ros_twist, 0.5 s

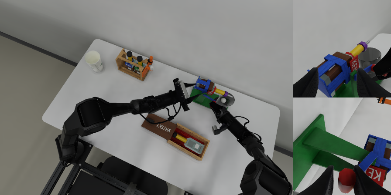R 461 -216 99, 55 77 -32, -3 40 91, 22. L 453 -98 195, 72 -68 -15, -69 -68 -23, 42. Camera 109 -19 869, 31 14 -94, 42 -91 0

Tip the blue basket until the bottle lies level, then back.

right_twist: {linear: {x: -0.002, y: -0.004, z: 0.067}, angular: {x: 0.10, y: 0.01, z: -0.01}}
right_gripper: {position: 0.022}
left_twist: {linear: {x: 0.000, y: 0.000, z: 0.000}, angular: {x: 0.00, y: 0.00, z: 0.00}}
left_gripper: {position: 0.042}
